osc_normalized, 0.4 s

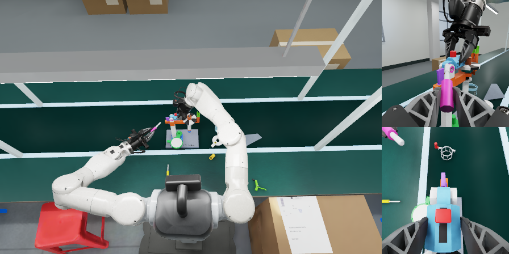R 561 41 297, -1 48 -88, 100 0 -1, 38. L 472 188 294, 64 -77 -6, -77 -64 0, 13. Camera -152 -30 1395, 50 0 -86, -2 -100 -1

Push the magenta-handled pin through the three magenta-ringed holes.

[0.000, 0.003, -0.025, 0.000, 0.000, 0.000, 1.00, 0.000, 0.000, 0.000, 0.000, 0.000, 0.000, 1.00]
